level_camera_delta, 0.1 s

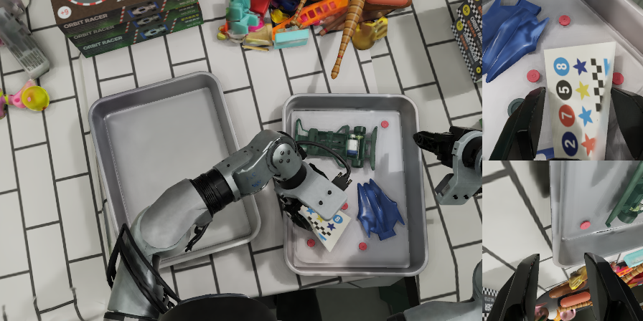R 314 713 174, -26 86 44, -96 -29 0, 34. L 133 744 48, 51 71 -50, -68 -2 -73, 55. Camera 779, 0 98 18, 100 0 0

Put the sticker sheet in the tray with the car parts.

R500500500500500500500 L503501499502503498498
